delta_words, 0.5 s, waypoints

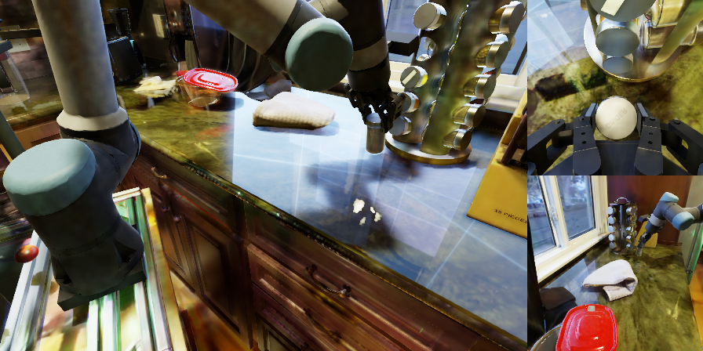R 236 252 559, 37 90 23, 51 1 -86, 42. Camera 355, -3 57 82, 100 5 0

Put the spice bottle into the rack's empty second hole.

R left 8 up 36 near 6 tipaway 8 tipright 14 close 41
